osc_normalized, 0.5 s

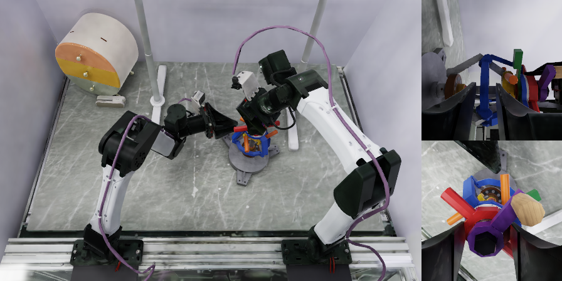R 321 -119 213, 27 40 -87, 82 -57 0, 56. L 374 -63 124, 30 -95 2, -1 2 100, 27. Camera -175 42 954, 51 -4 -86, -1 -100 4

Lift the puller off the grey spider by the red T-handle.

[0.000, 0.000, 0.000, 0.000, 0.000, 0.000, 0.66, 0.039, 0.115, 0.002, -0.010, -0.013, 0.006, 0.39]
